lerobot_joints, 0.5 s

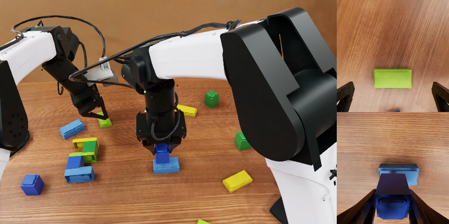R joints 32 120 94 -62 0 31, 347 -31 69, 3 2 -100, 1 -100 -2, 30. L joints -5 149 139 -69 22 62, 533 138 56, 13 -39 -91, -94 -35 1, 93. Camera -56 -36 543, 75 -3 -66, -6 -100 -3
{"right_j1.pos": 32.1, "right_j2.pos": 119.8, "right_j3.pos": 94.1, "right_j4.pos": -61.6, "right_j5.pos": 0.1, "right_j6.pos": 31.2, "right_grip.pos": 32, "left_j1.pos": -5.1, "left_j2.pos": 149.4, "left_j3.pos": 138.5, "left_j4.pos": -68.8, "left_j5.pos": 21.9, "left_j6.pos": 62.4, "left_grip.pos": 99}

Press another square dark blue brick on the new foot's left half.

{"right_j1.pos": 33.0, "right_j2.pos": 120.8, "right_j3.pos": 93.9, "right_j4.pos": -60.4, "right_j5.pos": 0.5, "right_j6.pos": 32.1, "right_grip.pos": 21, "left_j1.pos": -5.1, "left_j2.pos": 149.4, "left_j3.pos": 138.5, "left_j4.pos": -68.8, "left_j5.pos": 21.8, "left_j6.pos": 62.4, "left_grip.pos": 100}
